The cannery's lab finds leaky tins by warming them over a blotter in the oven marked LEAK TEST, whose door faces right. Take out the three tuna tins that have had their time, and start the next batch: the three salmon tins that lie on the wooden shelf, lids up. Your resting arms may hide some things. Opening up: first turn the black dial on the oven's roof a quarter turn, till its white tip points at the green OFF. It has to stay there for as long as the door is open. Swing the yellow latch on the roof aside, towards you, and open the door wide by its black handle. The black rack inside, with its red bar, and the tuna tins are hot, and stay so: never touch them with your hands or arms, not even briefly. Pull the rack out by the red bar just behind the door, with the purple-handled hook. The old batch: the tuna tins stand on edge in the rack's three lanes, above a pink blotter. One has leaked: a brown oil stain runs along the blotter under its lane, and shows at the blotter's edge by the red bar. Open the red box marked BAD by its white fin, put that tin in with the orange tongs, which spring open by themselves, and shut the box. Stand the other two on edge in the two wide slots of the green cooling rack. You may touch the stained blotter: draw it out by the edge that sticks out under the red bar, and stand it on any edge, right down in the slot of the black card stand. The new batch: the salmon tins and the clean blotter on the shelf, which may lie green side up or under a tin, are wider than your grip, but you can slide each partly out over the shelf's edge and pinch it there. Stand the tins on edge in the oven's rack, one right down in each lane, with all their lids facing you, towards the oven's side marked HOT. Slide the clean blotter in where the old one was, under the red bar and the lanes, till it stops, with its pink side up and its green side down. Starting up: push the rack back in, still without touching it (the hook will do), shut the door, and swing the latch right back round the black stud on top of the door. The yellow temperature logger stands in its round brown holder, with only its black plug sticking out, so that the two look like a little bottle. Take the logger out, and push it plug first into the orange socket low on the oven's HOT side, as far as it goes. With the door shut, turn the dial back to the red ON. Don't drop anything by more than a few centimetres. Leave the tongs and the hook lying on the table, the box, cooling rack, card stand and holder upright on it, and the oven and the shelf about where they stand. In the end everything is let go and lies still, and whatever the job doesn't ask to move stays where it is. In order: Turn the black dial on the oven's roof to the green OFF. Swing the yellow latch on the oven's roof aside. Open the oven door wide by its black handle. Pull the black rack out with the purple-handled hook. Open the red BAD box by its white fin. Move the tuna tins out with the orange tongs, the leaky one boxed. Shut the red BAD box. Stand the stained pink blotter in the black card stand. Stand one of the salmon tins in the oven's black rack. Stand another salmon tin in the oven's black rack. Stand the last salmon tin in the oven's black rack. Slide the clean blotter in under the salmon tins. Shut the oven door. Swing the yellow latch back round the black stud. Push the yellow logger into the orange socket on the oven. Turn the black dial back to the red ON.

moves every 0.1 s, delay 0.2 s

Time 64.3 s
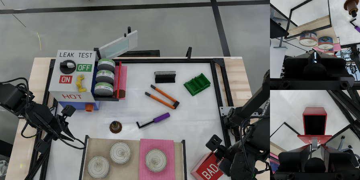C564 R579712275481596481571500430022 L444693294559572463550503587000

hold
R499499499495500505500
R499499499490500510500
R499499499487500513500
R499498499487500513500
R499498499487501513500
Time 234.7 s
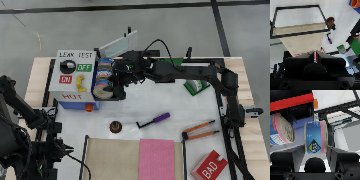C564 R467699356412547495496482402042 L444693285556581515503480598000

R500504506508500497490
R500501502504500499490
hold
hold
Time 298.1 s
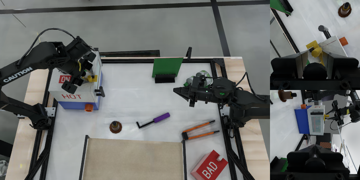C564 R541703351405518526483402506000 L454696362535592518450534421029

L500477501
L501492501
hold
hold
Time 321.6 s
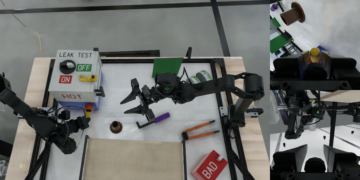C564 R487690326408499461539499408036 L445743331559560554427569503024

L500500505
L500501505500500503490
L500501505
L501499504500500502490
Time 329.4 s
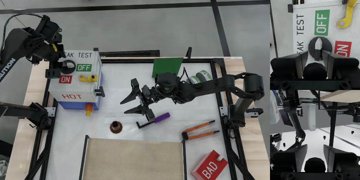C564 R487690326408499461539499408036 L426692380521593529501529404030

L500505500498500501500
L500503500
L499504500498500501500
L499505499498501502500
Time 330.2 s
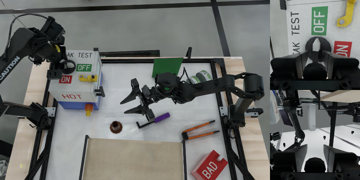C564 R487690326408499461539499408036 L426696380518595524499525403030

L500506499
L500505499498500501500
L499502500499500501480
L500500500500500500480
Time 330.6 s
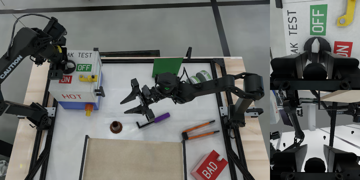C564 R487690326408499461539499408036 L426698380516596522499522403030

L500500500500500500489
L500500500500500500493
L500500500500500500493
L500500500500500500493
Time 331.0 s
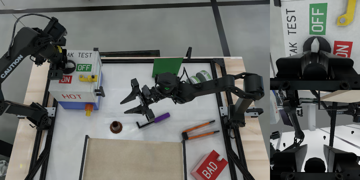C564 R487690326408499461539499408036 L425698379515597521499521402017

L500500501504522505490
L500500501508544510490
L500500500510556514490
L500500500510555514490
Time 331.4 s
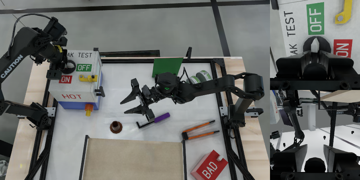C564 R487690326408499461539499408036 L426698379516597520470525408018

L500500501510555513490
L500500501510555513490
L500500500510555514490
L500500501510555514490
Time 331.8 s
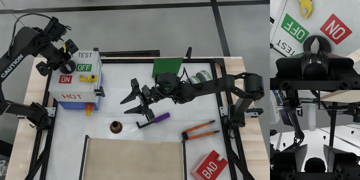C564 R487690326408499461539499408036 L426698378516597520411523460018

L500500501506533508514
L501499501502511502514
L500500501500499499510
hold
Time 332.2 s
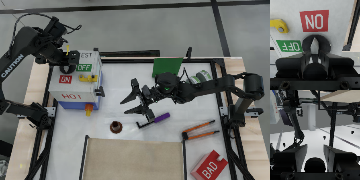C564 R487690326408499461539499408036 L426698379516597520401514508028

hold
hold
hold
hold
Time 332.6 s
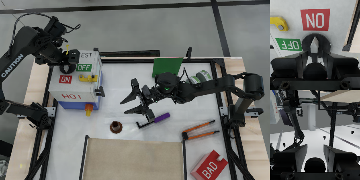C564 R487690326408499461539499408036 L425698379516597520401515508029

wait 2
L501484500506498496500
L500468500512496491500
L499460498516497488540
L497463496515499488540
L497464496516500489529
L497463495516500489509
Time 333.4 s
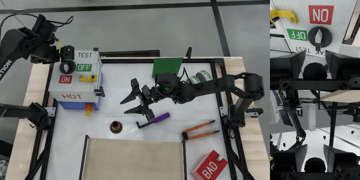C564 R487690326408499461539499408036 L425685378528588538404527508061

L496463495516500489500
L496464495516500488500
L498479497509500493500
L500493499503500498500
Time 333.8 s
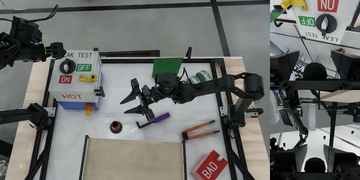C564 R487690326408499461539499408036 L424670377541572556409539516070

hold
hold
hold
hold
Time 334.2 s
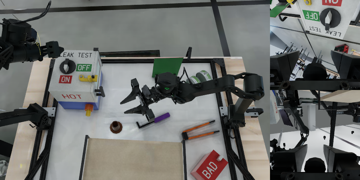C564 R487690326408499461539499408036 L424668376543570557410541518070

hold
hold
hold
hold
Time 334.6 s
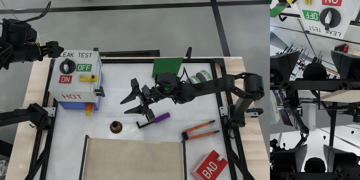C564 R487690326408499461539499408036 L424668377543570558410541517070

hold
hold
hold
hold
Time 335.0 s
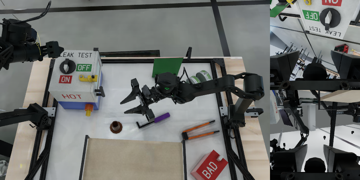C564 R487690326408499461539499408036 L424668377543570558410541517070

hold
hold
hold
hold
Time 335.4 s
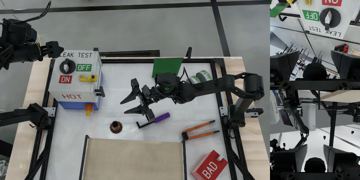C564 R487690326408499461539499408036 L424668377543570558410541517070

done
